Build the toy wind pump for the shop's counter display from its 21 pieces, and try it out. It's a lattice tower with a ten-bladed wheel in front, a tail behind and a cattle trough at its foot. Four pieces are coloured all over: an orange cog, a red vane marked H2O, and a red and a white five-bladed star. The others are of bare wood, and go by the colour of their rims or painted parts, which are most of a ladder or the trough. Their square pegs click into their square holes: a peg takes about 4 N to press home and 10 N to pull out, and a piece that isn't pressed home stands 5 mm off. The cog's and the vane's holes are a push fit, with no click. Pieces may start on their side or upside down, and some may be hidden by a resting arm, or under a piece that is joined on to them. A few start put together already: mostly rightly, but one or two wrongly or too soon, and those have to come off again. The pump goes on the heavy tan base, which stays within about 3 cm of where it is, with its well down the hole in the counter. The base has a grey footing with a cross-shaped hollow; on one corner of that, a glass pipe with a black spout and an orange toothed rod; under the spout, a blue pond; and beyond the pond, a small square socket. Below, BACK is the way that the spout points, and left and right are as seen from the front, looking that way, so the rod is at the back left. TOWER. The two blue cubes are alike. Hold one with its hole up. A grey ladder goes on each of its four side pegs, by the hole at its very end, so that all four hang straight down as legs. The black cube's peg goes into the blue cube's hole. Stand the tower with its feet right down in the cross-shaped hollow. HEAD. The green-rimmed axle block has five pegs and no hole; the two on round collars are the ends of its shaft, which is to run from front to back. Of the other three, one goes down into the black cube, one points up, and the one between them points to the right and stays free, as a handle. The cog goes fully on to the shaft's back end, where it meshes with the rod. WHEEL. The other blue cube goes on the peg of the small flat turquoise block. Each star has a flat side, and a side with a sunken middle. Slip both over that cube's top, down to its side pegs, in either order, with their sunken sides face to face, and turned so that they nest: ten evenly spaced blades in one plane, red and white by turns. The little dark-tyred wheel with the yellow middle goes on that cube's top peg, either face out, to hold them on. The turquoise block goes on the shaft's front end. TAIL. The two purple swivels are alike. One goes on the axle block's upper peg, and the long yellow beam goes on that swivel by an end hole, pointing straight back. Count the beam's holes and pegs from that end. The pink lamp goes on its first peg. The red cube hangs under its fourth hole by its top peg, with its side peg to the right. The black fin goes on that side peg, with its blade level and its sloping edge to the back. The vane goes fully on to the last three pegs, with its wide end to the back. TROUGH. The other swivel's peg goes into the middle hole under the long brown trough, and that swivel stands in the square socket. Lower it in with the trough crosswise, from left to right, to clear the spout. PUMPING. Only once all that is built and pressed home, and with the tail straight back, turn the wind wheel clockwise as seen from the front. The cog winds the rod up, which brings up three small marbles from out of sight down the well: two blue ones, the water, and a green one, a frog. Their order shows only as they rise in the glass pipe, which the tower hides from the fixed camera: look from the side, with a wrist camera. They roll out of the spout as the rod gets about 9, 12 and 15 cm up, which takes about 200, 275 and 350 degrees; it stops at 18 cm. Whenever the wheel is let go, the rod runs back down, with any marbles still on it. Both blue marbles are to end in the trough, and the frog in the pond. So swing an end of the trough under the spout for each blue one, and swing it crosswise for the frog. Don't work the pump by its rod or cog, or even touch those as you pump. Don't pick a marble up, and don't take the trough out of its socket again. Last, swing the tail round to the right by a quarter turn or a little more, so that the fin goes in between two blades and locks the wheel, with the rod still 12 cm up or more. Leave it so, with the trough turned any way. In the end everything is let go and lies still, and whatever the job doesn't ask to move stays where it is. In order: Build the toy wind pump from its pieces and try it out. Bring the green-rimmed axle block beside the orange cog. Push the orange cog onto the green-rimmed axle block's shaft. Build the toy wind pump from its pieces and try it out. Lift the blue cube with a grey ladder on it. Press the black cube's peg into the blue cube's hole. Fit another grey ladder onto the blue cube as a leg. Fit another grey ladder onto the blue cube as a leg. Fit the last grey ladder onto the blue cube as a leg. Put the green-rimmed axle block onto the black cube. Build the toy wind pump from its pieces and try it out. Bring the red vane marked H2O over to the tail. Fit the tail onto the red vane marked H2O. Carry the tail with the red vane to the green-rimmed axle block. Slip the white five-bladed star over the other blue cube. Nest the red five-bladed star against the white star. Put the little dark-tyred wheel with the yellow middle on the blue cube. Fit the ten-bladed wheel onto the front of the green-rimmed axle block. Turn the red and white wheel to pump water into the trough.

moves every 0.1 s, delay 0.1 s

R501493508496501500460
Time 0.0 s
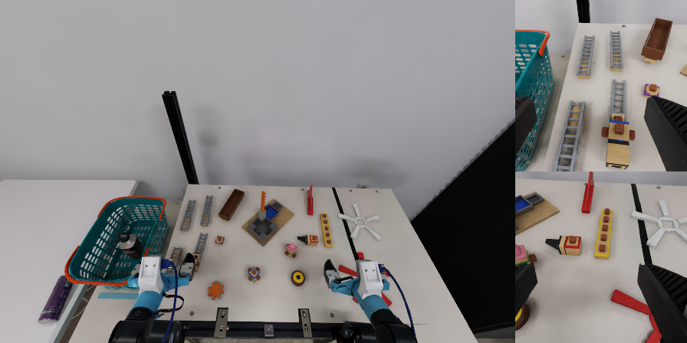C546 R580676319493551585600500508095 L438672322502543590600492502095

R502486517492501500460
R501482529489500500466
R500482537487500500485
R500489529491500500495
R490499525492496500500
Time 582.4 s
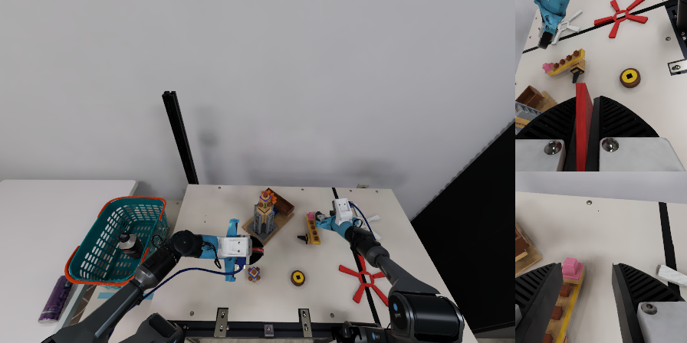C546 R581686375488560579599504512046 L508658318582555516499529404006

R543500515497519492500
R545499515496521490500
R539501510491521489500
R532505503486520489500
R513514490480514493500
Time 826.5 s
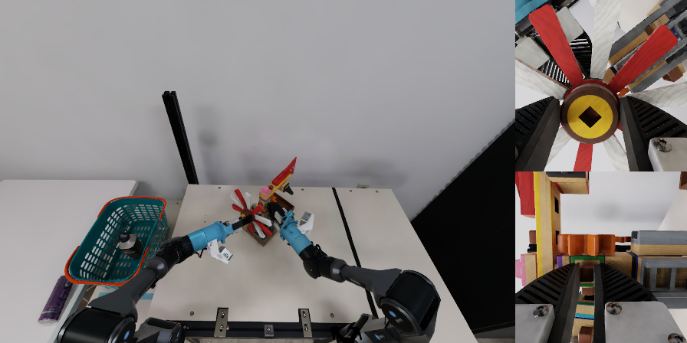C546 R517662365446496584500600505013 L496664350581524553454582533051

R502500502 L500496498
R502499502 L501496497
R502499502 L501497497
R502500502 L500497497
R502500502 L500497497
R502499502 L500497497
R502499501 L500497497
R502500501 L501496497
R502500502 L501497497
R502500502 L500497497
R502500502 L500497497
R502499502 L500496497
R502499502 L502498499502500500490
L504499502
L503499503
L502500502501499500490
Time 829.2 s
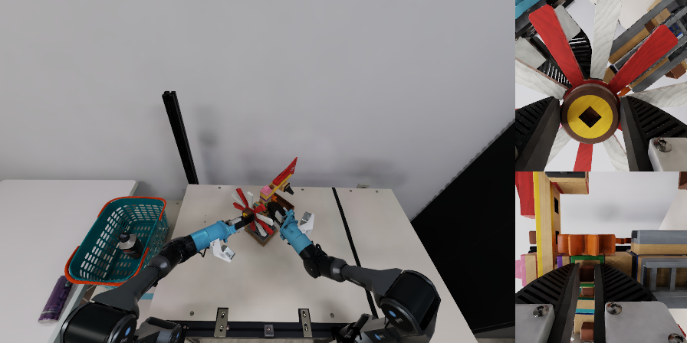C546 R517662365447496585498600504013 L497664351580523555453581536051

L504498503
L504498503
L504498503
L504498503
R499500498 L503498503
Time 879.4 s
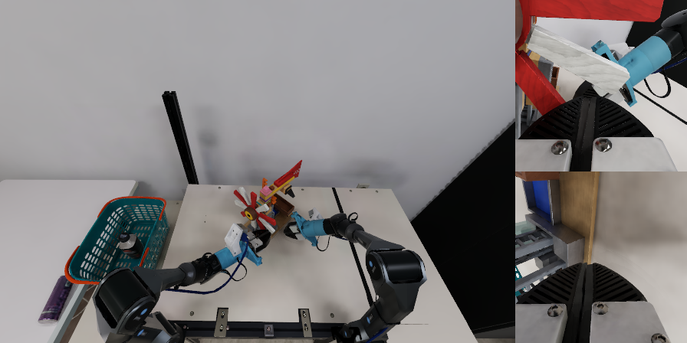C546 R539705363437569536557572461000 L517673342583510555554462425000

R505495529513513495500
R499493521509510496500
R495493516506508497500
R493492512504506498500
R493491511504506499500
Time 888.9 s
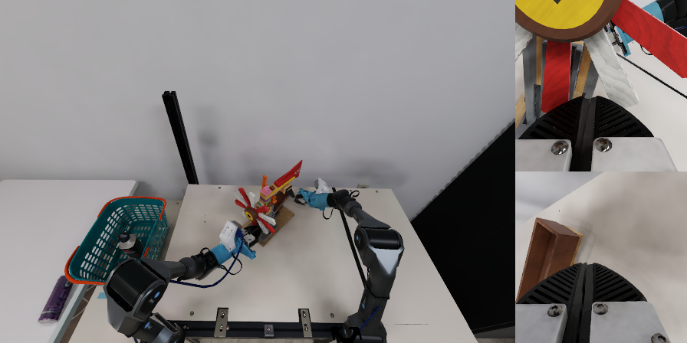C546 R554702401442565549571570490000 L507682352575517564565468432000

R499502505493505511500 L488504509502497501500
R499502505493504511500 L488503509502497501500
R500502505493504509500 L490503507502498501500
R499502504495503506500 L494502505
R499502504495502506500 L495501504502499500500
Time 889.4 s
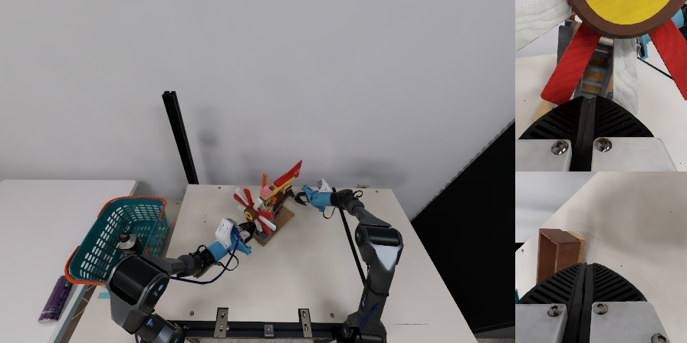C546 R554701402437561548561577481000 L503683356571517568569470434000

R499502504495502507500 L496500503
R500502504494503508500 L496499504502499500500
R501502504494503508500 L495499504
R500502504495503507500 L496499504502499500500
R500502504496502506500 L497498503
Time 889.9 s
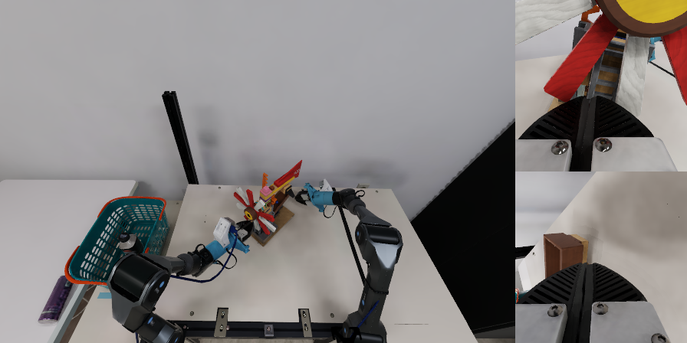C546 R554701403433558547553581475000 L500684358570517570571472436000

R499502503496502505500 L500498502
R499503502497501504500 L500498501
R499504502498501502500 L501498501
R499504502 L501498500
R499504502 L501498500
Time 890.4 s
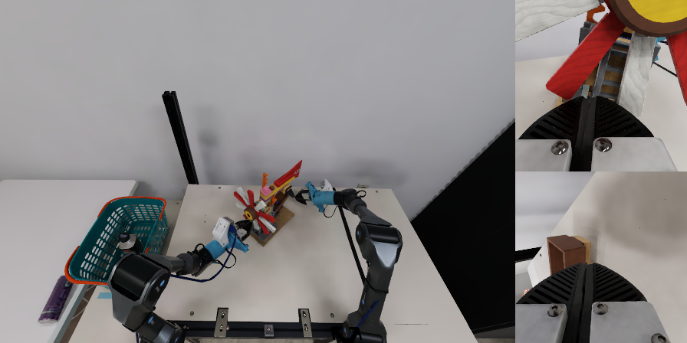C546 R554700403432556547549583473000 L500684358569516570571472436000

R499504502 L501498500
R499504502 L501498500
R499504502 L502498500
R499504502 L502498500
R499502501 L502498499
L501498499
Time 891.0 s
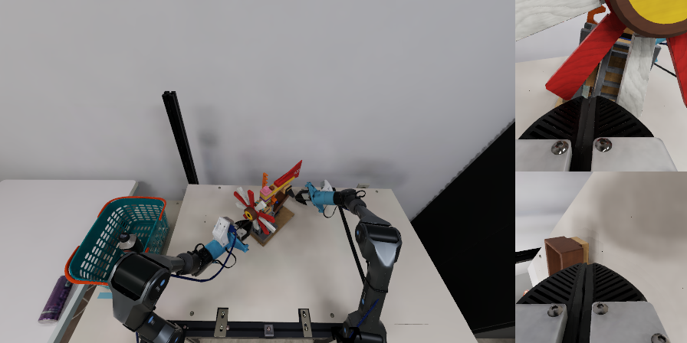C546 R554701404432556546549582471000 L500684358569516570571472436000

L501498500
L502498500
L502499499
L501499499
L501498500
L502498499
L502499499
L501499499
hold
L501499499
L502498500
L502499499
L501499499
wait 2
R495502504
R490504507
R486505510
R484505511
R486503513
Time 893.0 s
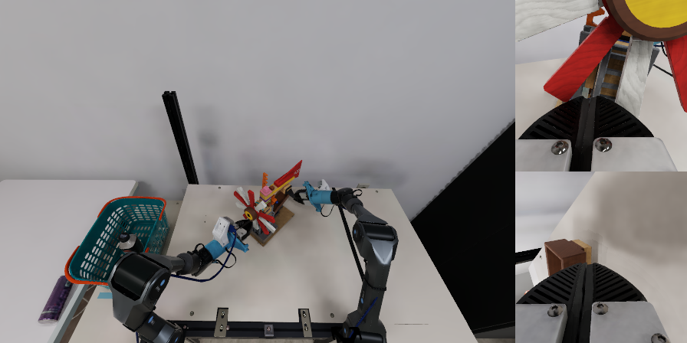C546 R550703406431556546548583471000 L500683358570515570571472435000

R489502514
R491501517
R493501520501500498500
R491501521501499497500
R488501519500498497500
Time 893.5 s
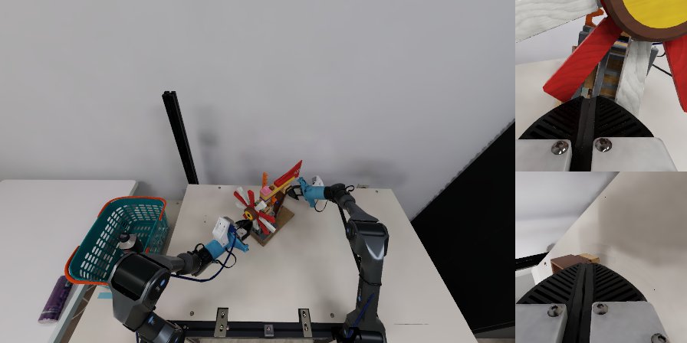C546 R546703414431555547548583472000 L500683358570515570571472435000

R483501514500497497500
R480501510499497498500
R477501506499496498500
R476502504499496497500
R476502502500496497500
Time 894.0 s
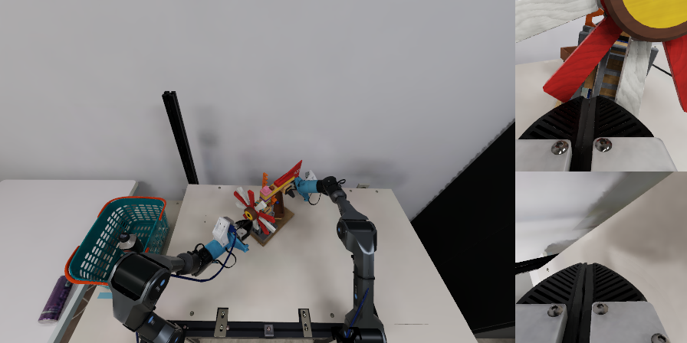C546 R538702420430557544550582473000 L500683358570515570571472435000

R476502499500496497500
R480502497500496498500
R484502497500497498500
R488502496500497498500
R490501497500498498500
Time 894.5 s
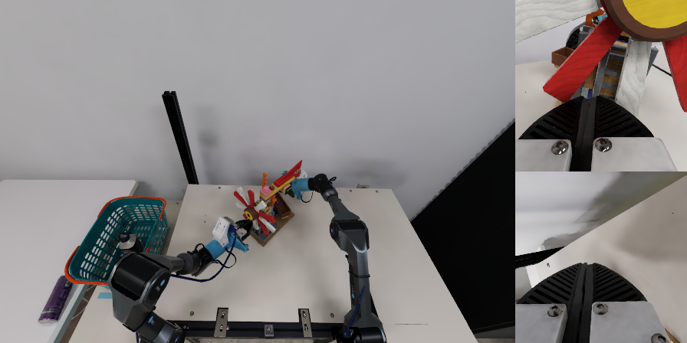C546 R530702420429557541552582475000 L500683358570515570571472435000

R491501496500498498500
R492501496500498498500
R494501497
R496501498
R500501500
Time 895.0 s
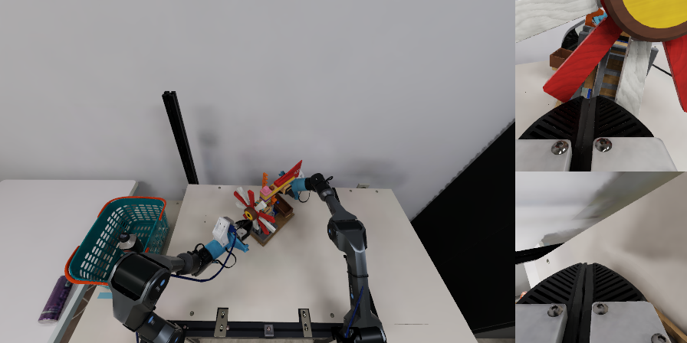C546 R527702420429558540553581476000 L500683358570515570571472435000

R503501502
R507499503
R511498503
R511498502
R515495500
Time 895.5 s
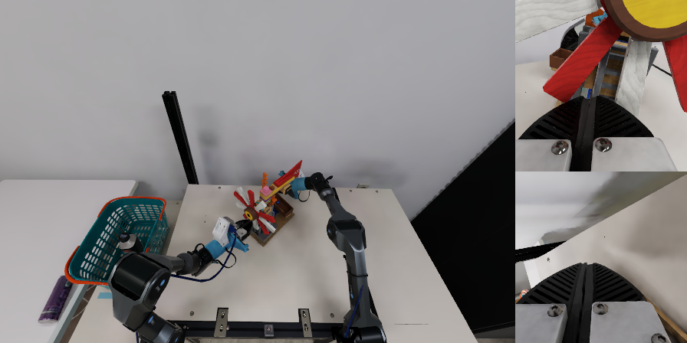C546 R527702420428558539553581476000 L500683358570515570571472435000

R517493498
R514493498
R511492498
R507493499502500498500
R505495499502499498500
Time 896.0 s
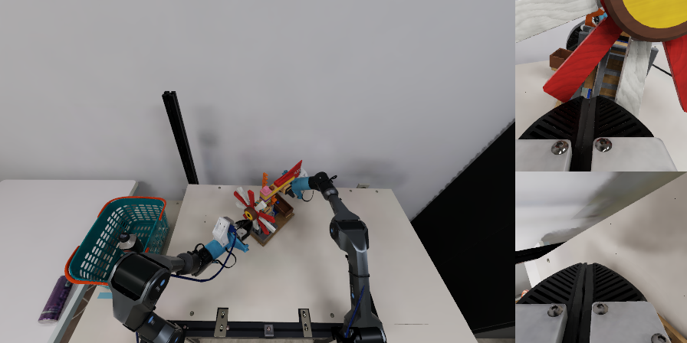C546 R531701419429558539553581475000 L500683358570515570571472435000

R504496499502499498500
R504496499
R504496499
R504496499
R504496499
R504495500
R504495500
R504496500
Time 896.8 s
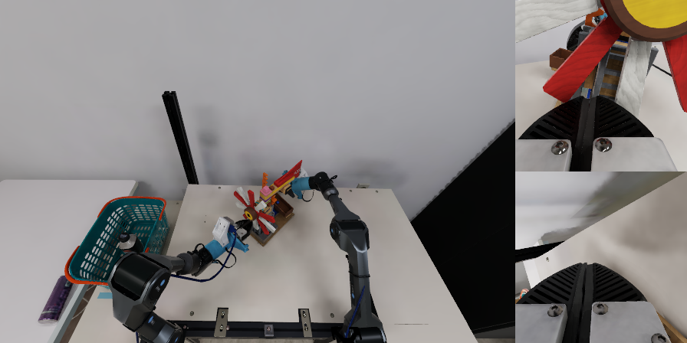C546 R531701419429559539553581476000 L500683358570515570571472435000

R504496500
R504496500
R504496500
R504497500
R504497500
R504497500
R504497500
R503497500
R502499500
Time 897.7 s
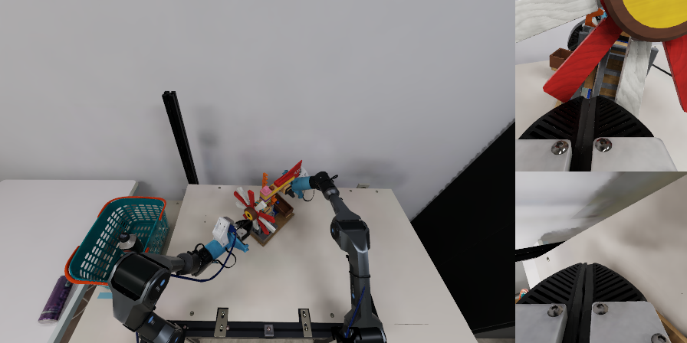C546 R532700419429559539554581477000 L500683358570515570571472435000

hold
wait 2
R515497502500504498500 L495498505501498500500
R530494503500507496500 L489496510502496501500
R529494504500507497500 L489496511502496501500
R534491505499510497500 L487492513504495501500
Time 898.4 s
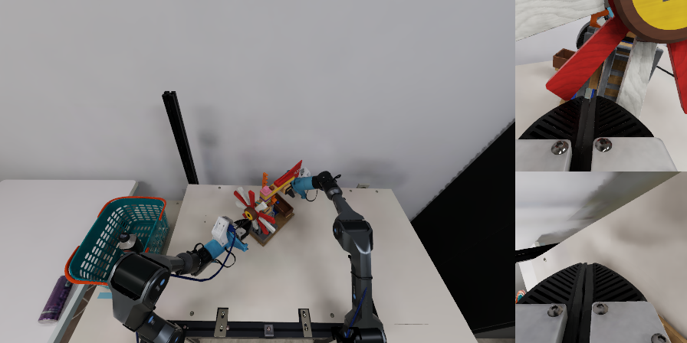C546 R538698418432561541556579474000 L498683360568515571572473437000

R537489504498513497500 L485488516505494501500
R540488502498515496500 L483485519506494500500
R542485499497518496500 L482479520507493499500
R542483495497520497500 L481475520508493499500
R532486495497518498500 L485476517507494499500
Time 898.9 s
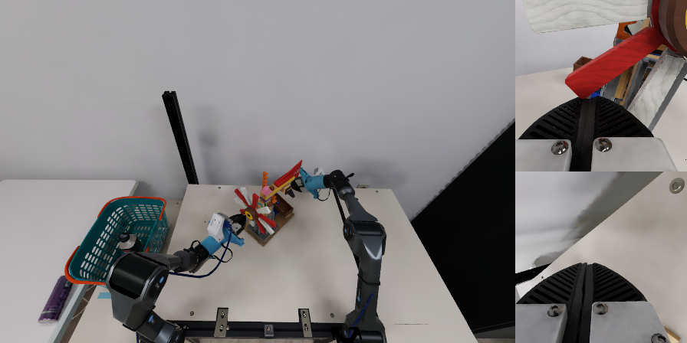C546 R553693416444567549554574460000 L492681365563513577577476441000

R529485491497519499500 L485468517509494499500
R529484487497522500500 L485463517510493499500
R528482480497525501500 L485458516510493498500
R526481478498527502500 L486456514510494498500
R520482474500527504500 L488461510509495498500
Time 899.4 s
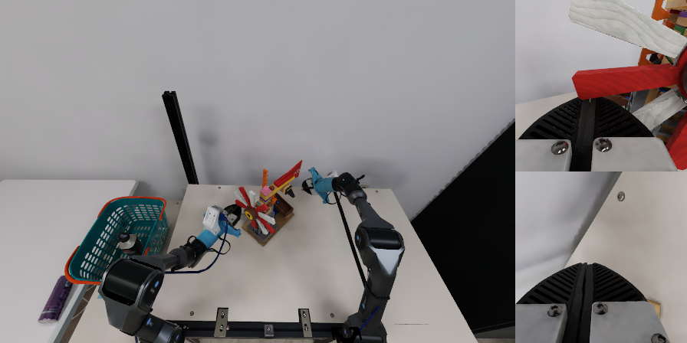C546 R564686406461570559540571442000 L488670371557503582581481444000

R515484471501526505500 L491466507507496498500
R505488467503524506500 L494476505505497498500
R498491465505523507500 L495483504503497499500
R497494475505517506500 L496487503502498499500
R490498477507512505500 L497489503
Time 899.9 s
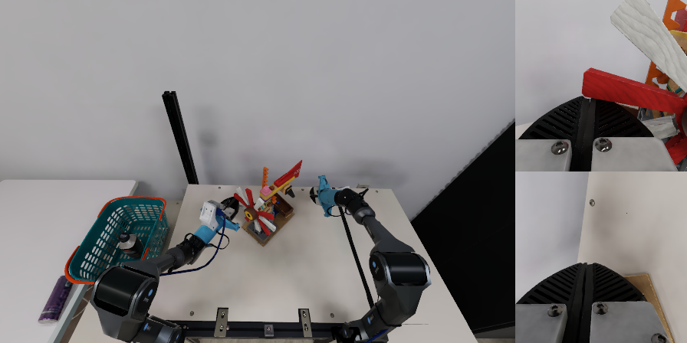C546 R566682390477567570514574434000 L486664372555499583582482446000

R484501475508508505500 L498489503
R481503473509507505500 L498489503
R475507476509502503500 L498490503
R470509480509497501500 L498490502
R467511482510494499500 L498490502
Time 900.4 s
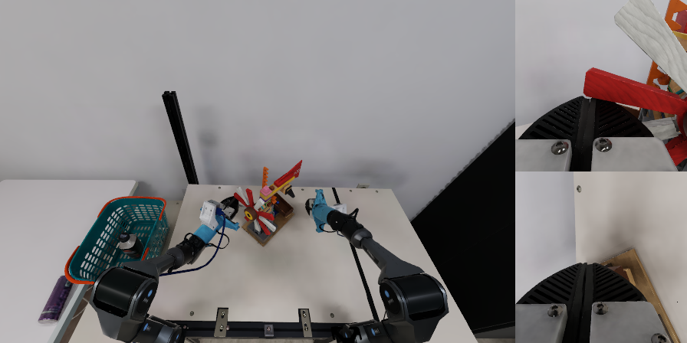C546 R557686378479560577507579440000 L486664372555498583582482446000

R477506490507496500500 L498490502
R476508494507493498500 L498490502
R471511495507490495500 L498490502
R469514495507488494500 L498492502
R471519495506488492500 L498495502
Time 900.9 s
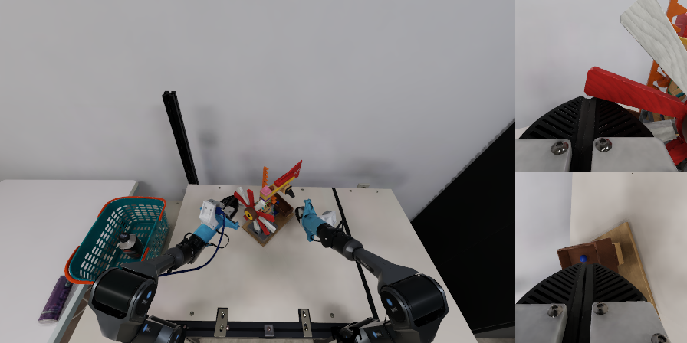C546 R546690374473555579519583448000 L486662373555497584582482446000

R475520497505489492500 L499498501
R478518499504490492500
R481515500503492493500
R486510500503494495500
R489509501503495496500
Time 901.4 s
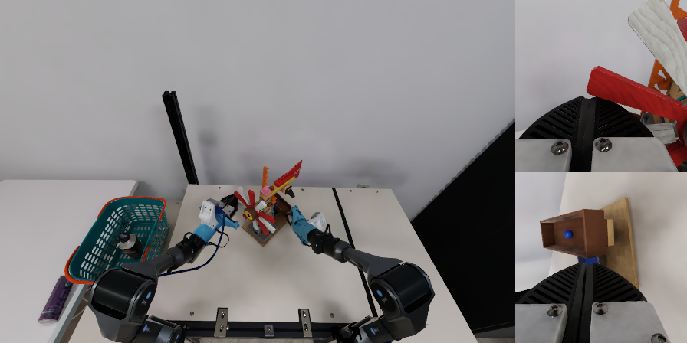C546 R539696373468555577534582455000 L486662373555497584582482446000

R490509502502496497500
R490511501502496497500
R489510500502496496500
R489509501502496496500
R490509501502496496500
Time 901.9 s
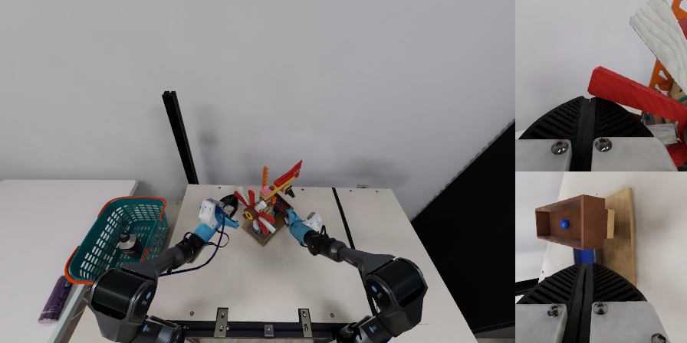C546 R536699372467556576541581458000 L486662373554497584582482446000

R493508502501497498500
R494505502
R495503503
R495502503
R495502503
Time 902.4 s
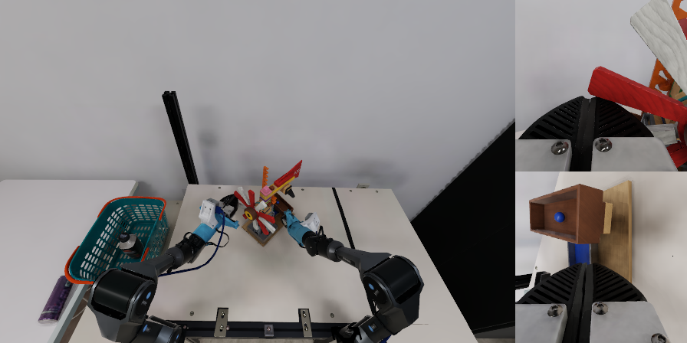C546 R535700372466556575543580459000 L486661373554497584582482446000

R496502503
R496502503
R496502503
R496502503
R496502503
R496502503
R496502503
R496501503
R497500502
R498499502
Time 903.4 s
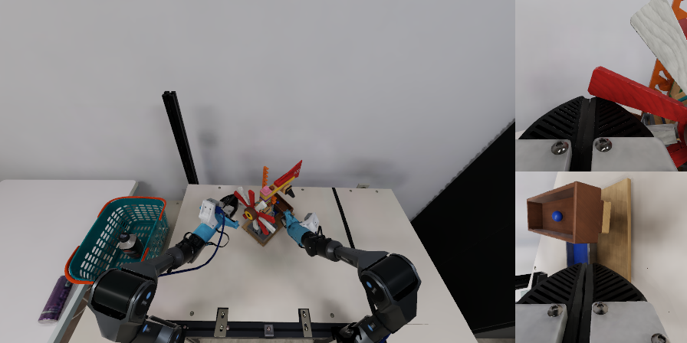C546 R535701372466556575543580459000 L486661373554497584582482446000

R498498502
R498498501
R498498502
R499498502
R499498502
R499499501
R499499501
R499499502
R499499501
R499498501
R499498502
R499498501
R496502506
R494506511
R494507515
R496506516
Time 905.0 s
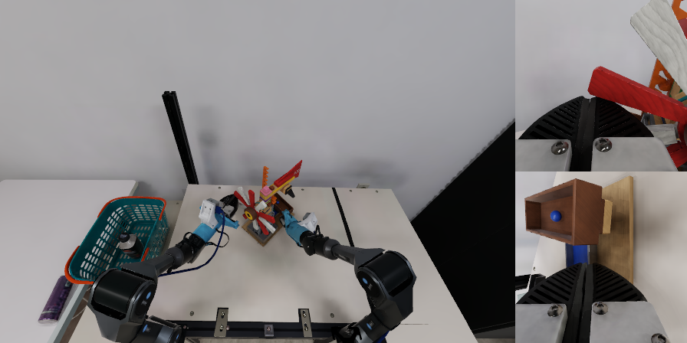C546 R533703375466556575543580459000 L486661373554497584582482446000

R503503515501500499500
R509500514502500499500
R517499514503499497500
R520499514504499495500
R521499516504498494500
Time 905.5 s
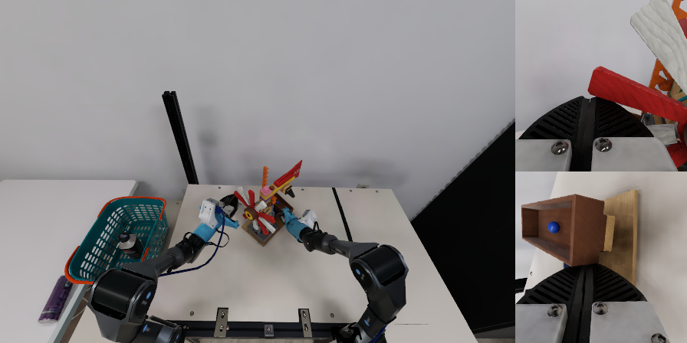C546 R537705379466556576547580462000 L486661373554497584582482446000

R520498518504498494500
R519498521505497493500
R517498522505497493500
R515498524505497493500
R513498525505496493500
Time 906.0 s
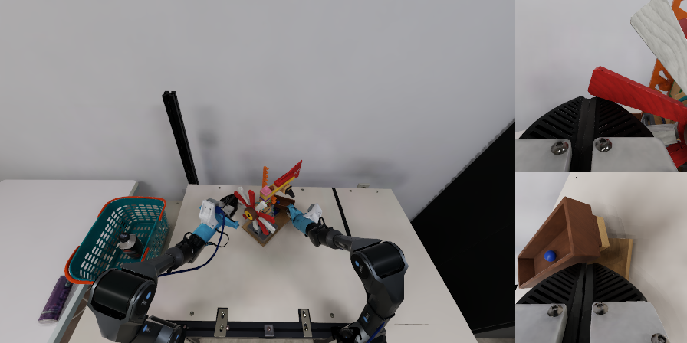C546 R544705387469555577556576468000 L486661373554497584582482446000

R511497526505495493500
R509497526504495493500
R507497526504495493500
R506497525503495493500
R506499520502496494500
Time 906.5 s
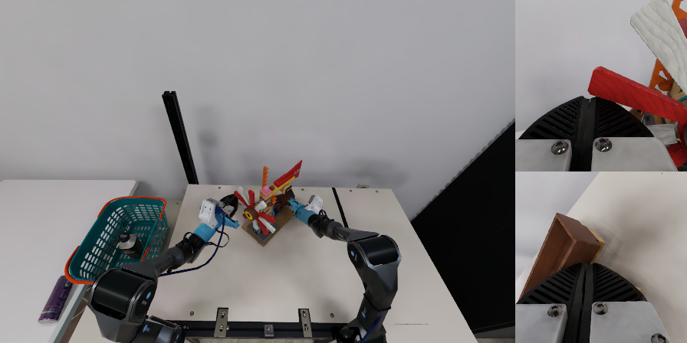C546 R547704397467554578565572478000 L486661373554497584582482446000

R505499516501497496500
R505499513501498496500
R504499512501498497500
R504499512501498497500
R504499512501499497500
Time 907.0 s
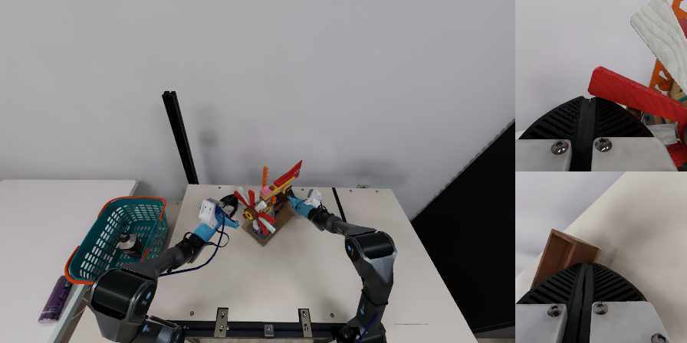C546 R547703403465553577570570483000 L486661373554497584582482446000

R505499509
R505499507
R506500504
R507500502
R510500498
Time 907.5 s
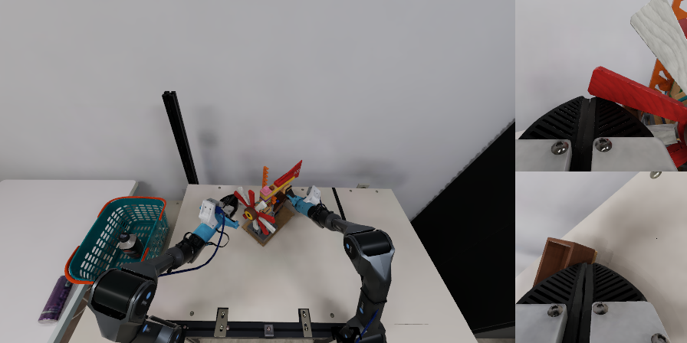C546 R547703405465553577571569485000 L486661373554497584582482446000

R513500494
R515499490
R513494490
R510490492
R508489494
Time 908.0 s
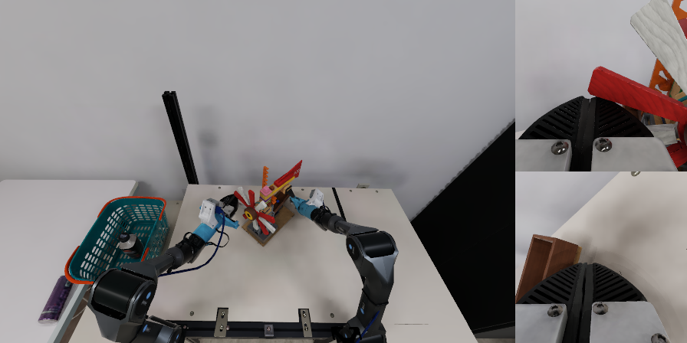C546 R551704401466555576571568483000 L486661373554497584582482446000

R508491494
R507492495
R507492495
R507492495
R506492497
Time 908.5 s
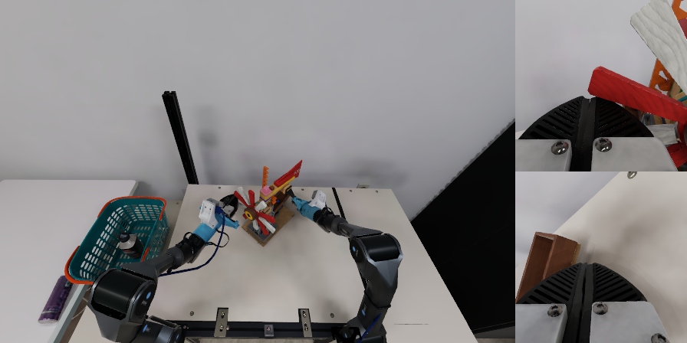C546 R552703399466555577572568483000 L486661373554497584582482446000

R505493498
R504494499
R503494500
R503494500
R503494500
R503494500
R503494500
R503494500
R503495500
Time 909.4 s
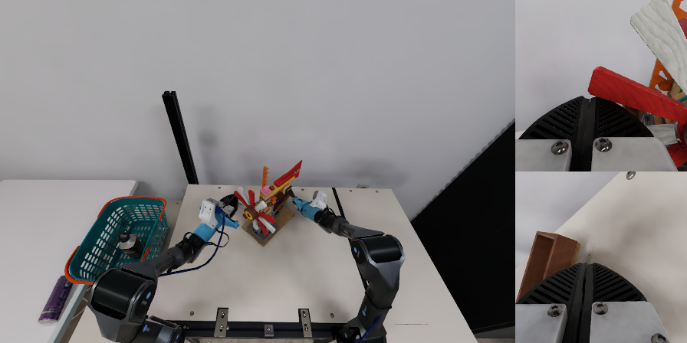C546 R553703398466554577572568483000 L486661373554497584582482446000

R503496500
R503496500
R503496500
R503496500
R503497500
R503497500
R503497500
R502497500
R502497500
R501498500
R501498500
R501498500
R501498500
R501498500
R501498500
R507487506504499495500 L500491500502500499500
R513476512508498491500 L500482499504499498500
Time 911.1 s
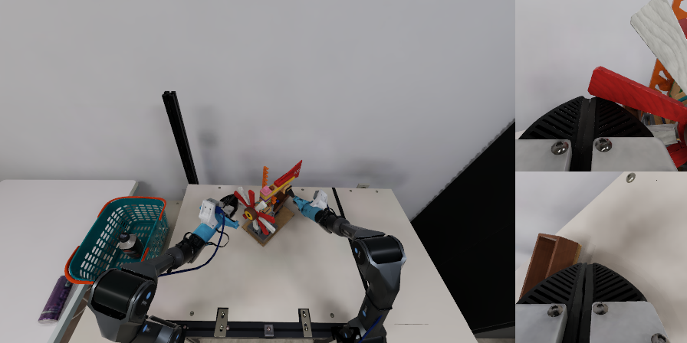C546 R553701399466554577572568484000 L486661373554497584582482446000

R520463519513498486500 L501472497505500497500
R525454523516498482500 L503466495506500496500
R528449523516499480500 L508465492506502496500
R530447523516500480500 L512467489505503495500
R528451519513501481500 L514472488503504495500
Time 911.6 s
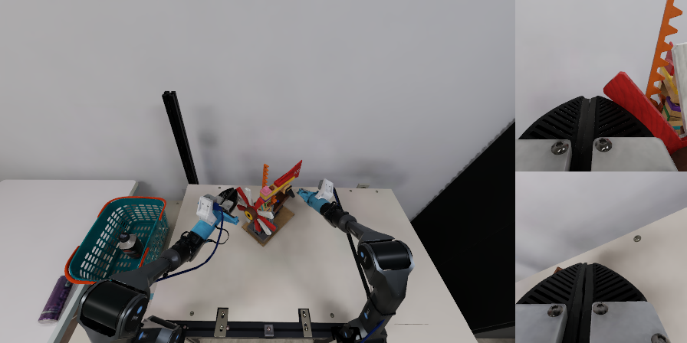C546 R562684406475545586586550499000 L486648371554487583582484444000

R526456516511501482500 L515477487502505495500
R523462513509502485500 L514481488501505496500
R523462511508502485500 L514485488500505496500
R523461510508502485500 L515487487500505496500
R523460510508503485500 L516488486500506497500
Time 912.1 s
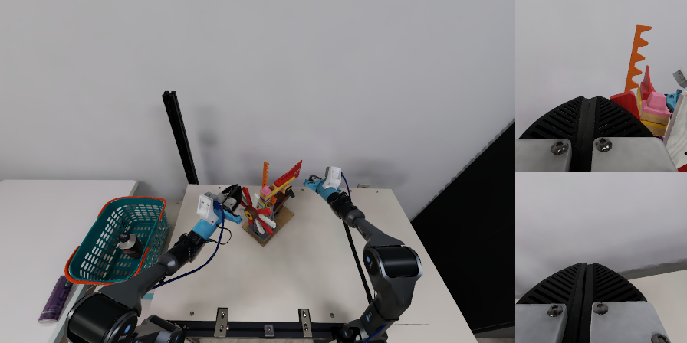C546 R571668411484538591596529504000 L491640366558481580577481440000

R522458509507503485500 L513491489499505497500
R522457508506503485500 L510494492499504498500
R522456506506503485500 L509497494499503499500
R516470504504502489500 L507499496
R514469503503501488500 L506500497
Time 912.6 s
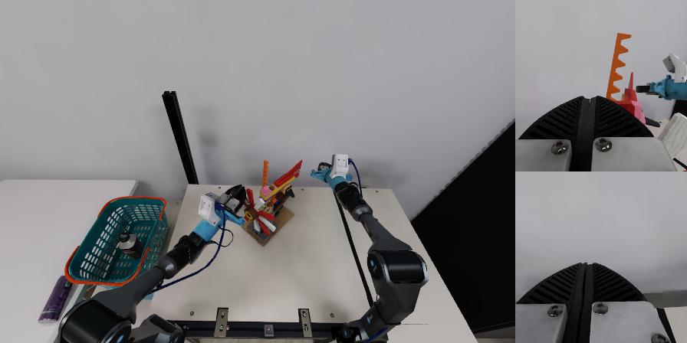C546 R579651414493532595600509504000 L494637363560480577574478437000

R515466503502502487500 L504501498
R517458502502502485500 L504501498
R512466501501501490500 L503501498
R507466499500499489500 L503501498
R503464498498498487500 L503501499
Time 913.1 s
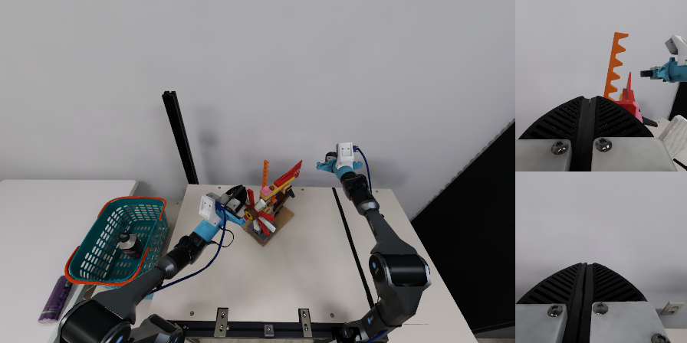C546 R583638415499530595600491503000 L494636363560480577574478437000

R502463498497498486500 L503501499
R489465496495494486500 L503501499
R476471494491490487500 L503501499
R475484495491491491500 L503501499
R466498495489489493500 L503501499
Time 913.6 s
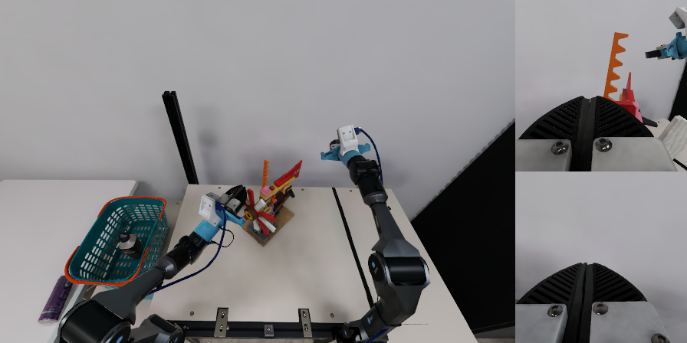C546 R580620414498535594595472513000 L494636363560480577574478436000

R460508495488487494500 L502501499
R460511495488487495500
R457513493489487496500
R456514491489486496500
R455515490489486496500
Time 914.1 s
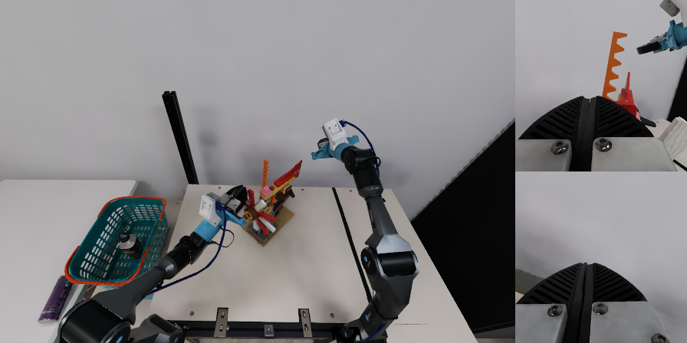C546 R565621412486548587589468532000 L495636363560480577574478436000

R454518489489486496500
R454520488490486497500
R454521487490486497500
R466516491492490498500
R468516490492490498500
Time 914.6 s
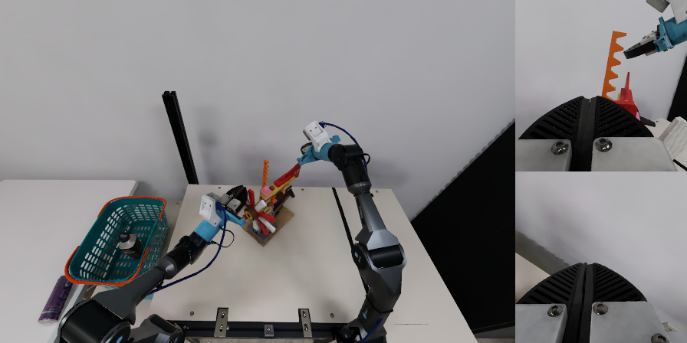C546 R548627408474559577580469551000 L495636363561480577574478436000

R468516489493490498500
R469517488493490498500
R470516489494491498500
R476514491495493499500
R480512493495494499500
